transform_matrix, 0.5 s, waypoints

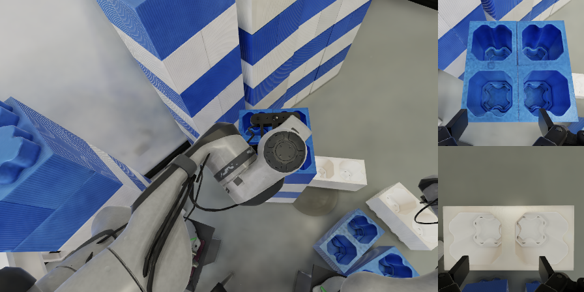R 466 -703 324, 10 -8 -99, -65 -76 0, 88. L 362 32 820, 41 11 -91, 26 -97 0, 88. Camera 69 -1 1468, 36 28 -89, 32 -93 -16
right matrix: 0.754 -0.649 0.101 0.466 -0.644 -0.760 -0.084 -0.703 0.132 -0.002 -0.991 0.324; gripper: 0.088
left matrix: 0.874 0.261 0.410 0.362 0.238 -0.965 0.108 0.032 0.424 0.003 -0.906 0.820; gripper: 0.088

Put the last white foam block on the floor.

right matrix: 0.755 -0.648 0.101 0.468 -0.643 -0.762 -0.084 -0.705 0.131 -0.001 -0.991 0.322
left matrix: 0.872 0.263 0.412 0.362 0.238 -0.965 0.111 0.032 0.427 0.001 -0.904 0.820
